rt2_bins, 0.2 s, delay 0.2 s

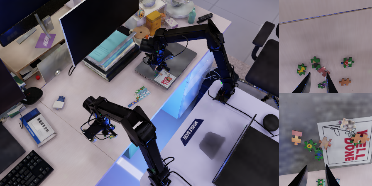R 358 -155 62, -1 0 -100, -99 12 1, 24. L 350 271 35, 2 0 -100, 99 -16 2, 21. Camera -120 610 1219, 33 -43 -84, -79 -61 0

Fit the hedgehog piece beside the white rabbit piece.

0 128 128 128 128 128 128 184 128 129 128 128 128 129 191
